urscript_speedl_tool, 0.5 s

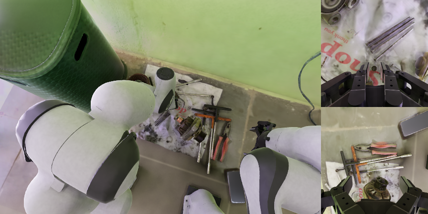R 326 586 -7, 1 100 3, -34 3 -94, 85. L 29 882 195, 3 98 -17, -98 0 -17, 22. Camera 921, 0 98 21, 100 0 0

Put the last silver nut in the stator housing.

speedl(in_tool([0.000, 0.000, 0.000, 0.00, 0.00, 0.00]), a=5) # right
rq_move(0) # right
speedl(in_tool([-0.004, -0.003, 0.022, 0.00, 0.00, 0.00]), a=5) # left
rq_move(190) # left
